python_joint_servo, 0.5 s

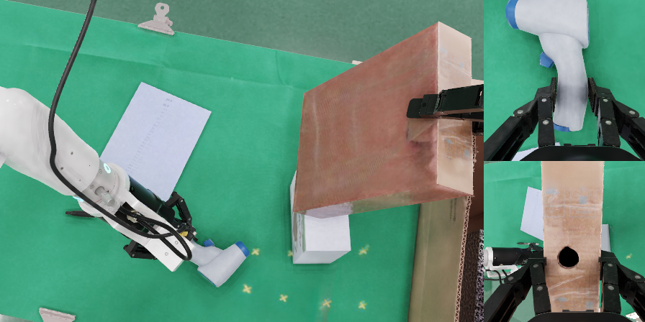R joints 138 -55 -119 24 -37 -90 78, 529 -224 399, 26 49 -83, 8 -87 -49, 47. L joints -83 76 64 -38 97 73 17, 382 57 34, -10 -38 -92, -86 49 -11, 36. Camera 283 -66 895, 29 6 -95, 21 -98 0
right.servo_j([2.407, -0.965, -2.068, 0.422, -0.649, -1.578, 1.365])
right.gripper.move(0.047)
left.servo_j([-1.443, 1.318, 1.120, -0.660, 1.697, 1.277, 0.301])
left.gripper.move(0.036)

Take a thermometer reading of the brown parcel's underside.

right.servo_j([2.518, -1.129, -2.245, 0.711, -0.885, -1.296, 1.640])
right.gripper.move(0.001)
left.servo_j([-1.440, 1.344, 1.120, -0.587, 1.697, 1.258, 0.350])
left.gripper.move(0.056)
